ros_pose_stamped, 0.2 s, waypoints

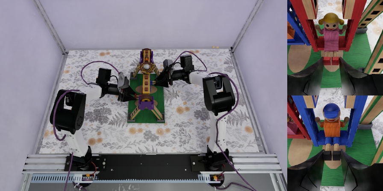R 428 -47 86, -4 98 -17, 100 3 -1, 28. L 332 72 90, -3 -97 -24, -100 3 -1, 28. Camera -169 11 944, 51 1 -86, 1 -100 -1
right_pose: {position: {x: 0.4276, y: -0.0473, z: 0.0858}, orientation: {x: -0.535, y: -0.548, z: -0.444, w: 0.466}}
right_gripper: {position: 0.0281}
left_pose: {position: {x: 0.3320, y: 0.0715, z: 0.0905}, orientation: {x: 0.546, y: -0.567, z: 0.432, w: 0.440}}
left_gripper: {position: 0.0278}

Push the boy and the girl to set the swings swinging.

right_pose: {position: {x: 0.4294, y: -0.0585, z: 0.0904}, orientation: {x: -0.550, y: -0.552, z: -0.440, w: 0.446}}
right_gripper: {position: 0.0241}
left_pose: {position: {x: 0.3318, y: 0.0823, z: 0.0940}, orientation: {x: 0.562, y: -0.570, z: 0.421, w: 0.427}}
left_gripper: {position: 0.0233}
